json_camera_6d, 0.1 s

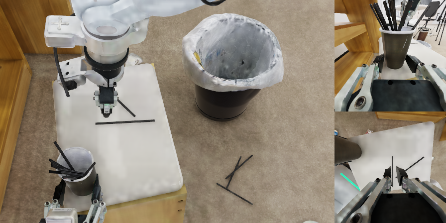R -118 0 775, -13 51 85, -6 -86 51, 14. L -156 122 722, 0 -72 70, 100 0 0, 56. Camera 1138, 0 -52 -86
{"right": {"position": [-0.118, 0.000, 0.775], "rotation": [-0.989, -0.015, -0.145, -0.062, -0.860, 0.507], "gripper": 0.014}, "left": {"position": [-0.156, 0.122, 0.722], "rotation": [0.002, -0.697, -0.717, 1.000, -0.001, 0.004], "gripper": 0.056}}

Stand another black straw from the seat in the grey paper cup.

{"right": {"position": [-0.131, 0.016, 0.796], "rotation": [-0.989, -0.010, -0.145, -0.066, -0.857, 0.510], "gripper": 0.014}, "left": {"position": [-0.156, 0.122, 0.722], "rotation": [0.001, -0.697, -0.717, 1.000, -0.002, 0.003], "gripper": 0.051}}
